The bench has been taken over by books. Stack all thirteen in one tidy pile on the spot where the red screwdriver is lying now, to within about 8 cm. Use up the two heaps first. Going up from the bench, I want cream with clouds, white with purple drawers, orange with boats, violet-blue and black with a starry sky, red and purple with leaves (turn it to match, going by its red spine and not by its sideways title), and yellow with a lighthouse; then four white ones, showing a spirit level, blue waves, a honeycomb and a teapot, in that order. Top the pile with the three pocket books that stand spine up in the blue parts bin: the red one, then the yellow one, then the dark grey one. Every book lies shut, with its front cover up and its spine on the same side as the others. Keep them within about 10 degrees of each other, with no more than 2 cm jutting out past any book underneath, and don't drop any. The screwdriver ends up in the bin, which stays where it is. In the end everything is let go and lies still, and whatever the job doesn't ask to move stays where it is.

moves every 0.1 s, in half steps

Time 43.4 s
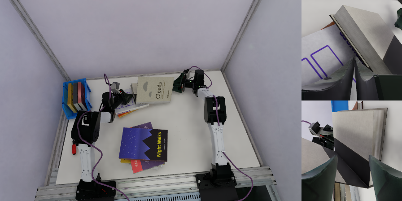C557 R528730427405514529515599503050 L465729407554516582577452459000

L473474508502492500500
L469472508502492500500
L469468506502492500500
L471464506504494500500
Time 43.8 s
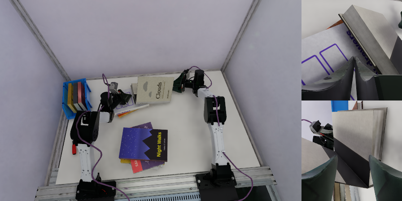C557 R528730427405514529515599503050 L462730408552518583578451462000

L480462505504494500500
L486460503506496500500
L490458503506498500500
L492456503508498501500
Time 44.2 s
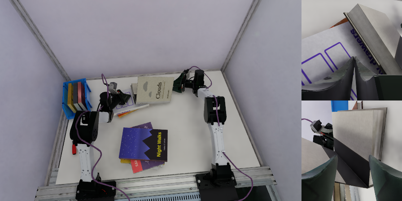C557 R528730427405514529515599503050 L461731408552519584579450463000

L492456503508498501500
L492454503508498501500
L492458503508498501500
L494472502506498500500
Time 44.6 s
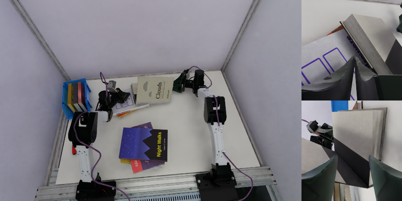C557 R528730427405514529515599503050 L460725408551516584579452462000

L496494502
L498510500
L498514500
L500514500
L500514500
L500512498
L500512498
L500512498
L500512498
L500510498
R512500501497504486505 L486510495
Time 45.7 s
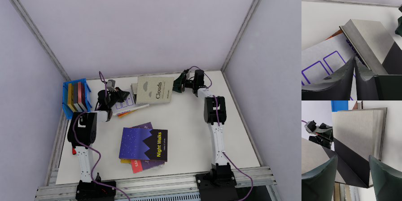C557 R528730427405514529516599503051 L460723409551515585579452461000

R522502500494510471505 L473506490496498502500
R532502498489514457510 L453506485494498502500
R536496499490516449507 L441502480492500503500
R516496501491512461505 L461494481
